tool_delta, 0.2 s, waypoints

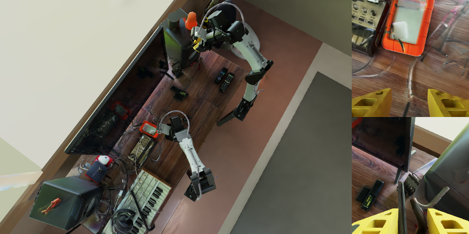R 110 886 583, -69 71 11, 10 -6 99, 25. L -56 1127 141, -49 86 15, 23 -4 97, 32. Camera 1251, 0 98 20, 100 0 0

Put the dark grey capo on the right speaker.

R507540526491503512475 L483534494499500495501
